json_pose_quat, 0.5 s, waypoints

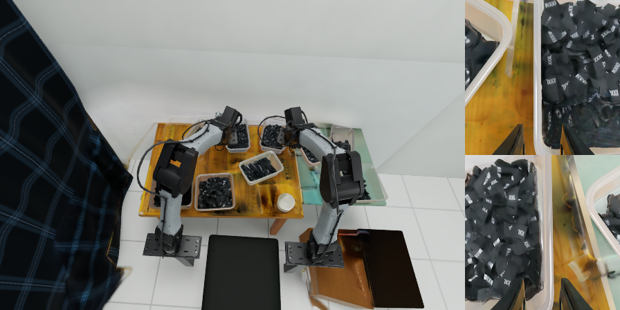R 456 -173 90, 47 0 -88, -20 -97 -11, 26. L 449 94 86, 48 -4 -88, 11 -99 10, 27. Camera -163 42 969, 52 2 -86, 6 -100 1
{"right": {"position": [0.456, -0.173, 0.090], "rotation": [0.029, -0.964, 0.110, -0.241], "gripper": 0.026}, "left": {"position": [0.449, 0.094, 0.086], "rotation": [0.036, 0.967, 0.067, 0.245], "gripper": 0.027}}

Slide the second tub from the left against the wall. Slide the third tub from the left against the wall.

{"right": {"position": [0.462, -0.173, 0.054], "rotation": [0.030, -0.965, 0.103, -0.240]}, "left": {"position": [0.457, 0.095, 0.050], "rotation": [0.038, 0.967, 0.065, 0.242], "gripper": 0.026}}
